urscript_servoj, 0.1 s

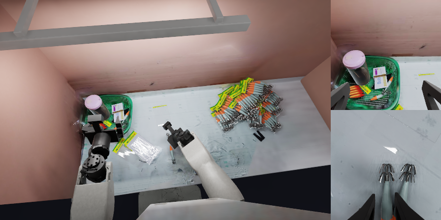R joints 6 -3 21 76 23 -41 23, 441 -23 38, 33 26 -91, 63 -77 1, 24. L joints -32 3 4 -126 3 27 -1, 436 258 370, 92 4 -39, 4 -100 -2, 90. Torso joints -49. Base. Head -6 66. Camera 167 52 977, 44 -5 -90, -8 -100 1
servoj([0.1079, -0.0472, 0.3627, 1.3333, 0.4020, -0.7238, 0.4040]) # right
rq_move(187) # right
servoj([-0.5596, 0.0501, 0.0614, -2.1983, 0.0559, 0.4679, -0.0152]) # left
rq_move(1) # left
set_torso([-0.049])
set_base([0.000, 0.000, 0.0000])
set_head([-0.0962, 1.1525])

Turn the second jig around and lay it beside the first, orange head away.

servoj([0.1079, -0.0392, 0.3542, 1.3331, 0.4112, -0.7191, 0.4058]) # right
rq_move(181) # right
rq_move(2) # left
set_base([0.000, 0.000, 0.0006])
